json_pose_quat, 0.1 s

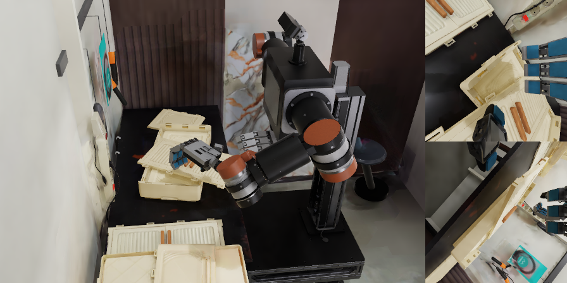R 144 -84 83, 83 -16 -53, -55 -7 -84, 118, tips -100 -41 148, -149 -182 138, -121 -199 136, -91 -215 134. L 417 62 171, 25 -10 -96, 92 -29 27, 56, tips -100 60 139, -109 131 141, -81 146 139, -50 154 133. Camera 501 1559 1322, -9 -82 -56, -99 11 0
{"right": {"position": [0.144, -0.084, 0.083], "rotation": [0.275, -0.613, 0.624, -0.399], "gripper": 0.118, "thumb": [-0.100, -0.041, 0.148], "index": [-0.149, -0.182, 0.138], "middle": [-0.121, -0.199, 0.136], "ring": [-0.091, -0.215, 0.134]}, "left": {"position": [0.417, 0.062, 0.171], "rotation": [0.115, 0.799, 0.585, 0.075], "gripper": 0.056, "thumb": [-0.100, 0.060, 0.139], "index": [-0.109, 0.131, 0.141], "middle": [-0.081, 0.146, 0.139], "ring": [-0.050, 0.154, 0.133]}}

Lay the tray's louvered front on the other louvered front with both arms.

{"right": {"gripper": 0.119, "index": [-0.149, -0.181, 0.138], "middle": [-0.120, -0.199, 0.136]}, "left": {"position": [0.422, 0.036, 0.165], "rotation": [0.104, 0.806, 0.576, 0.088], "thumb": [-0.100, 0.060, 0.138]}}
